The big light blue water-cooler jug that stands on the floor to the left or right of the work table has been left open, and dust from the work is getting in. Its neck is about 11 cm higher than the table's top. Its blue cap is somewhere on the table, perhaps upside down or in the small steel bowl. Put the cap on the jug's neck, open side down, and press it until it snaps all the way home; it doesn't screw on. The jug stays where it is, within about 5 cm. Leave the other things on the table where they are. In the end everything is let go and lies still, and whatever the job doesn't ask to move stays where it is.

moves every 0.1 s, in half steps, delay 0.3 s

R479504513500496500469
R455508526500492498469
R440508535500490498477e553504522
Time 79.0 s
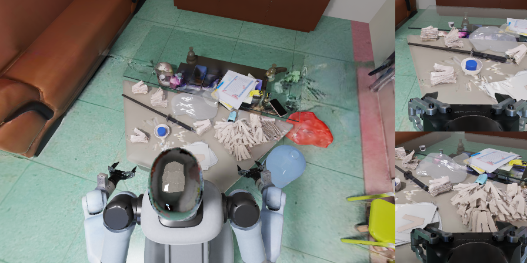C561 R565787355479561577597503524103e557743211 L401784353522558578597498474104e413744209

R434508537498490500493e563502527
R431510533498488500500
R453504524500492500500
R457504524500492498500
R445508533500490498500e546518542
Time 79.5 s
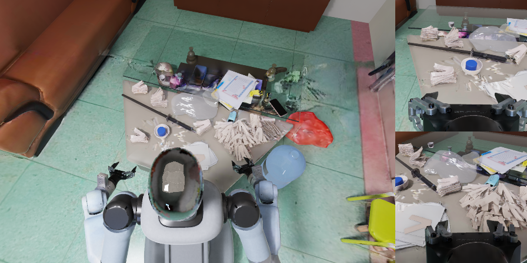C561 R552790363474562574595502531072e566745216 L401784353522558578597498474104e413744209

R434508539500490498500e552522554
R457510522498492498500
R455506522498492500500
R447512530498492500500
R437516533498488498500
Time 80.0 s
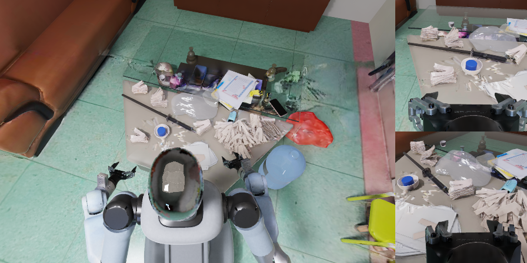C561 R539791370470563572593501538072e577749227 L401784353522558578597498474104e413744209

R459512522498492498500e569486567
R461510524500492496500e557490569
R445512531500490498500
R436510537500488498500
R461508524498494498500e542490578
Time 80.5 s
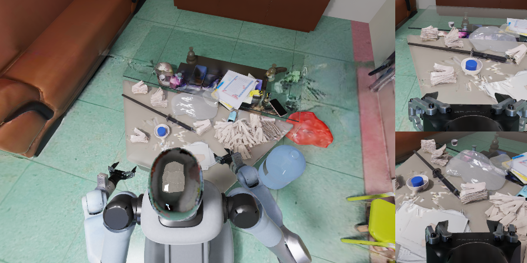C561 R527794377466564569590501544072e593748244 L401784353522558578597498474104e413744209

R463508526500494498500e532494577
R447512532500490498500
R438512539498488498500
R461508526500494498500e518494577
R465508528500494496500
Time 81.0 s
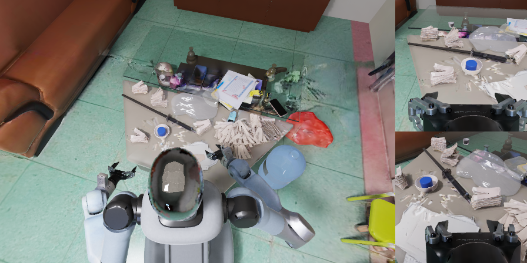C561 R515796383462565566587501550072e601748262 L401784353522558578597498474104e413744209

R449514528498490498500
R440510541500490498500
R461510526e501492572
R461508528500494498500
R449512532500490498500
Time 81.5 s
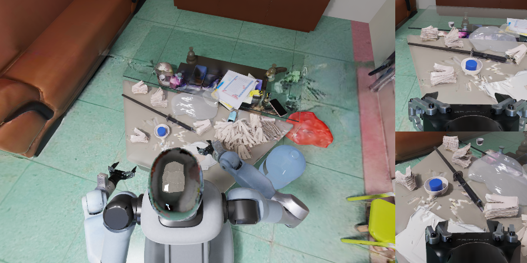C561 R500799391457567561582501557072e601750284 L401784353522558578597498474104e413744209

R438512539498490498500e478500587
R463508528498494498500e493486568
R463506532502494498500
R451514532500492498500
R438516535498490498500e463500574
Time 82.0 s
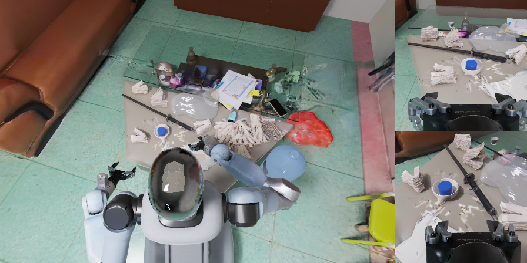C561 R488800398453568557578500563072e597751302 L401784353522558578597498474104e413744209

R463512528500494498500e483484559
R465512530500494498500
R453522532498492498500
R442522539498490498500
R467518526e478480553
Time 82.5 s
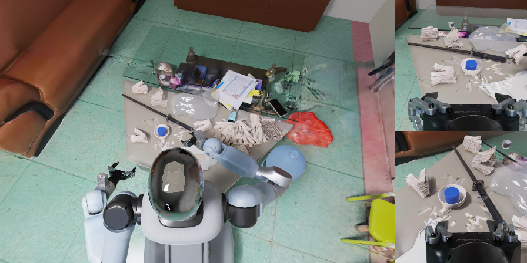C561 R477804405450569553573500568072e591750317 L401784353522558578597498474104e413744209

R467520528500496498500e480472555
R457526534502492496500
R444532537500490498500
R467522526
R471526525498496498500e470474547
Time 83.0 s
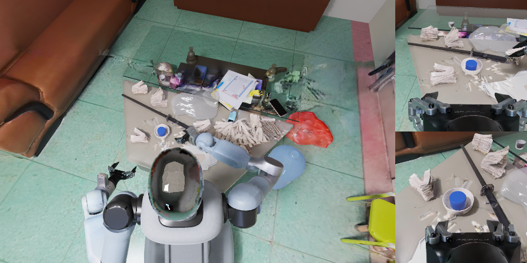C561 R463809412447569549568500573072e582748329 L401784353522558578597498474104e413744209

R457534530498494498500e459470558
R452532538500492496500
R471528525
R479524523500496498500
R479524519e471480531
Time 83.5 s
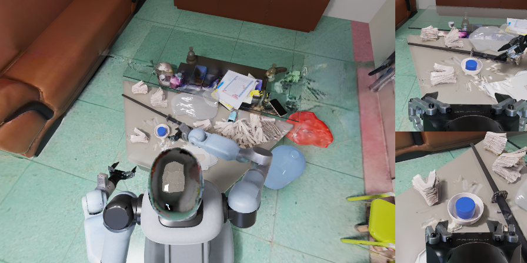C561 R451815418445571544563501578072e572744340 L401784353522558578597498474104e413744209

R479520519500498498500e471476531
R485518519502496496500
R485512515
R490512510
R492508508e487484517
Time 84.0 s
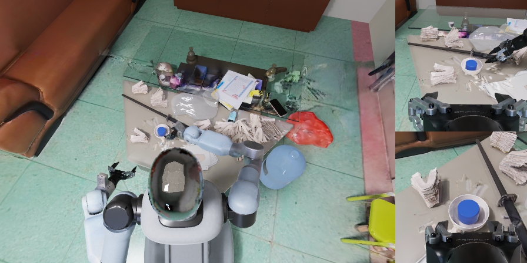C561 R445820422444571542560500580072e564742346 L401784353522558578597498474104e413744209

R492508508500498500500e489478519
R494506510
R492508508
R490508504
R494504504
